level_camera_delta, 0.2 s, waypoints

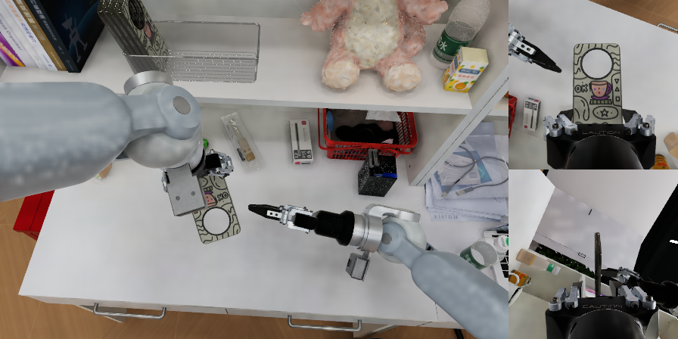R 0 670 282, -98 -12 18, 2 -88 -47, 43. L -96 636 323, 5 97 26, -95 12 -28, 80. Camera 922, 0 88 48, 100 0 0

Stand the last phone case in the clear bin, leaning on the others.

R472493503501499501499 L501499500500500500488
